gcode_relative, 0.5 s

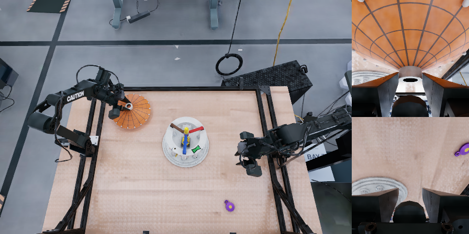R -63 -241 141, -13 50 -86, -99 -1 15, 38. L 220 271 86, -1 -64 -76, 100 -2 0, 36. Camera -265 1 1040, 41 3 -91, 1 -100 -2

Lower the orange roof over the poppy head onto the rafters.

T1 G91 G1 X-19.6 Y-3.1 Z-7.2 A-4.9 B2.0 C-1.8 S42.0
T2 G91 G1 X-7.2 Y-11.4 Z26.5 A0.5 B0.0 C-1.1 S0.0
